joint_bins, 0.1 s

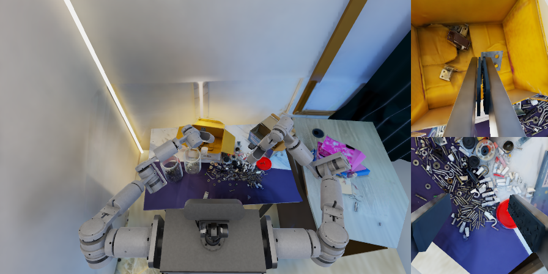R joints -21 68 43 -91 62 109 2, 474 -235 195, 20 14 -97, 76 -65 7, 60. L joints -147 -109 147 -52 -29 72 -40, 620 23 139, 38 -29 -88, -33 -93 17, 2. Camera -109 20 1275, 55 0 -83, 1 -100 0

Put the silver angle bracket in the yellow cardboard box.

128 128 128 128 128 128 128 163 130 125 128 140 130 118 131 0
